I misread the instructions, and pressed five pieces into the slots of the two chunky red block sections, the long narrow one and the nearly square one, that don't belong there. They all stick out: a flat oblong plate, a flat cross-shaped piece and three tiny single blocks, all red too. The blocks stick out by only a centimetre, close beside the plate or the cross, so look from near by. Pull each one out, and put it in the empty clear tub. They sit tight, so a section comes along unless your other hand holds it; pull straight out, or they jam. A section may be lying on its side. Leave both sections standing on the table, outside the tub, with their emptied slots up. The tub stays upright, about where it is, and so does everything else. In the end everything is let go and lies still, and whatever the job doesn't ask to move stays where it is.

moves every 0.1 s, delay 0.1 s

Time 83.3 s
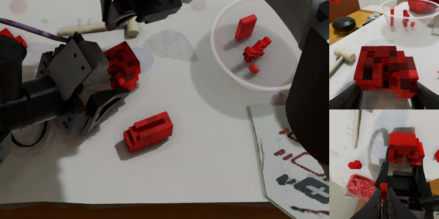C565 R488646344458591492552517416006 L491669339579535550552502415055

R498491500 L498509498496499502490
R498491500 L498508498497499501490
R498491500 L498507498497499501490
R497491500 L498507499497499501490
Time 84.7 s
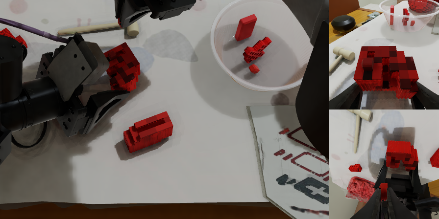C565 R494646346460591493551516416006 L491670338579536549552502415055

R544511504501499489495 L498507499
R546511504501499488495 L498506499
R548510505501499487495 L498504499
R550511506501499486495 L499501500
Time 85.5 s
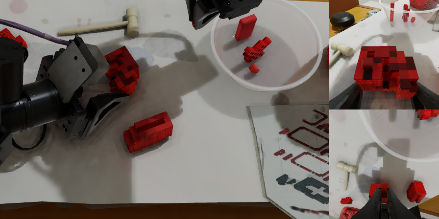C565 R519653351478597493552506415006 L490672338579538549553500415055

R540518502500498488495
R533524501500498491495
R523531501500498494495
R516533504502498496495
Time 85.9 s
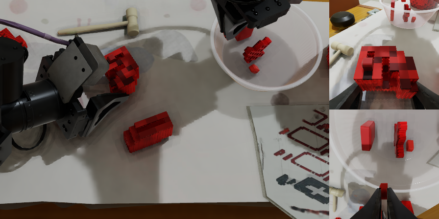C565 R530660350488599491552498415006 L490672338579538549553500415055

R511529507503498497495
R508527507503499498495
R507519507503499498495
R507515505
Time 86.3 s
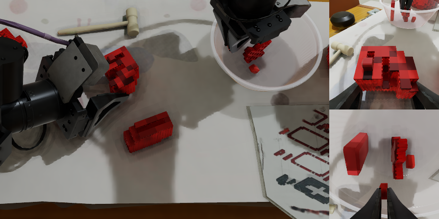C565 R532667350489599492553499415006 L490672338579538549553500415055

R507511504500499498514
R507510502500500498514
R508509501499500498511
R508508500498500497500
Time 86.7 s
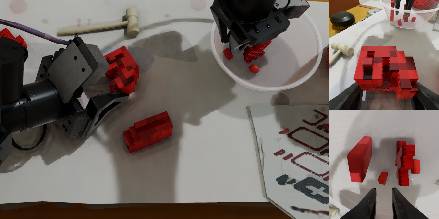C565 R532669351489599494553501415019 L490672338579538549553500415055

R507498499498500497500
R507488499498499497500
R499473498497499499500
R491461497497499501500
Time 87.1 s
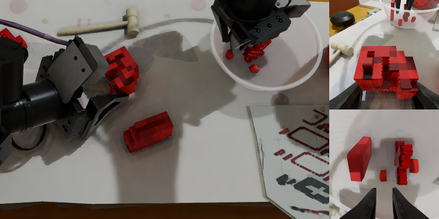C565 R532667352489599494553501415019 L490672338578538549553500415055

R478468492495500503500
R467480485492500505500
R458492479489500506500
R467500481490500505500
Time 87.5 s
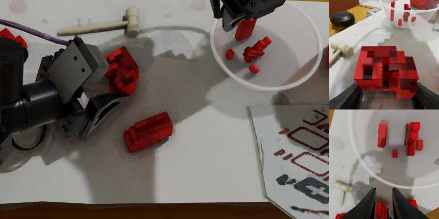C565 R526656353484599496553505416019 L490672338578538549553500415055

R468506484489501505500
R467508485488502505500
R460506487489502506500
R466506488490501505500
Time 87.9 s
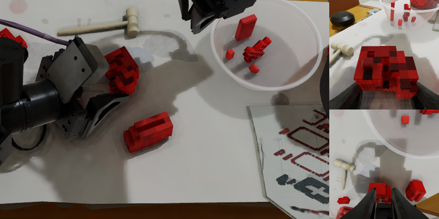C565 R514653350477597491554505416019 L490672338578538549553500415055

R465505486490501505500
R465505487489502506500
R463506487489502506500
R468508487490501505500
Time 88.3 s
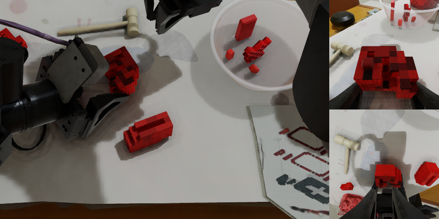C565 R502651348469594487554506416019 L490672338578538549553500415055

R473512486490501503500
R478515488491501502500
R481517491492501501500
R483517492493501501500
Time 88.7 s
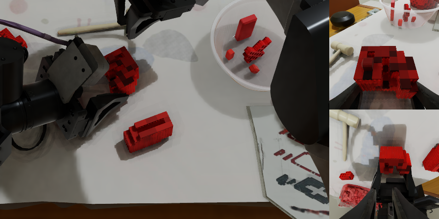C565 R494650345465592483554505416019 L490672338578538549553500415055

R488515494494501500500
R491516496495501500500
R493518497496501499500
R493521497497501499500
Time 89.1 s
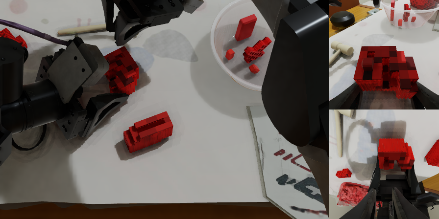C565 R490651343463591480553503415019 L490672338578538549553500415055

R493524496496500499500
R494525494496500499500
R494521496497500499500
R496518496497500499500
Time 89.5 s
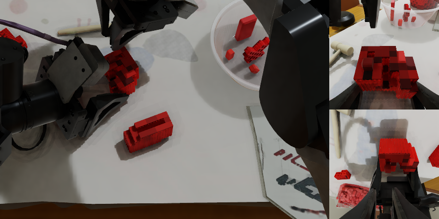C565 R489654343463591480553503415019 L490672338578538549553500415055

R497513498
R498512498497500499500
R499512497497500499500
R499511497497500498500
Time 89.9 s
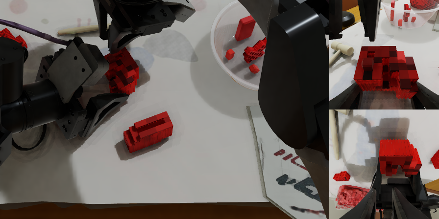C565 R488655343463591480553503415019 L490672338579538549553500415055

R500511497497500498500
R500511497496500498500
R500512497496500498500
R499511497497500498500
R499511497497500498500
R500511497496500498500
R500511497497500499500
R500511497497500498500
R500516496497500499500
R500519496497499499500
R500520496497499499500
R498516498
R497516498
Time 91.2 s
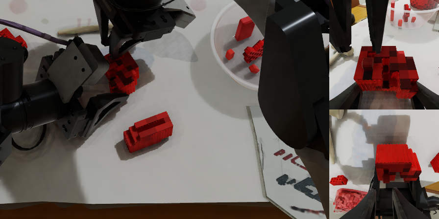C565 R488658342463591479553502415019 L490672338579538549553500415056

R498518497
R498516497
R498512497
R498509497
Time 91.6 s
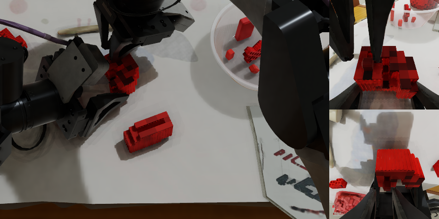C565 R488661342463591479553502415019 L490672338579538549553500415056

R498509496
R499508496
R499508496
R499508496
R499508496
R499508496
R499508496
R499508496
R499508496
R499508496
R500508497
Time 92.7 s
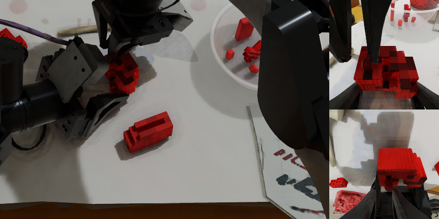C565 R487661342463590480553503415019 L490672338579538549553500415056

R501508497
R501508498
R502508498
R502508498
R502509497
R502511496
R503511496
R502509498
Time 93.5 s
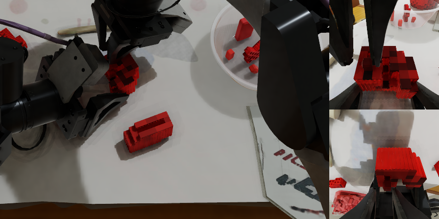C565 R487662341463590478553502415019 L490672338579538549553500415056

R500504500
R499502502
R499502502
R499502502
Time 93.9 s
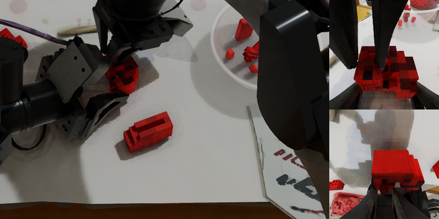C565 R488662341463590478553501415019 L490672338579538549553500415056

R500503501
R500504500
R500504500
R500504500
R500504500
R500504500
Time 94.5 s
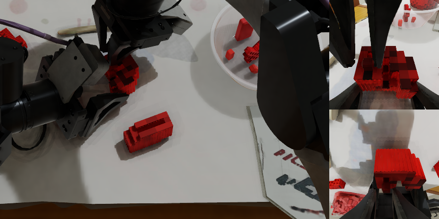C565 R487662342463590478553502415019 L490672338579538549553500415056

R500503500
R501502499
hold
hold
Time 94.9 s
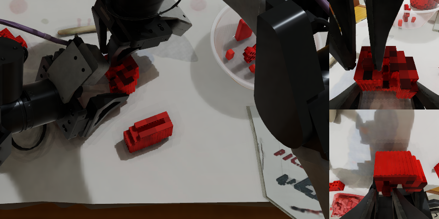C565 R487663342463590478553501415019 L490672338579538549553500415056

hold
R500500500500500500482
R500500500500500500482
R500500501501500500494
R500500501501500500495
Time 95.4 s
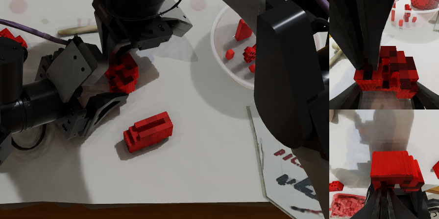C565 R488663341464590477553500415006 L490672338578538550554500416056

R500500501501500500495
hold
R497491502502500503495
R494482503503500505495
R493473504506500506495
R492463504508499507495
R491453505511499507495
R490444505513499508495
R488436504516499509495 L500503499
R487431503517499509495 L499507497
R486438502515499510495 L498513496495500502490
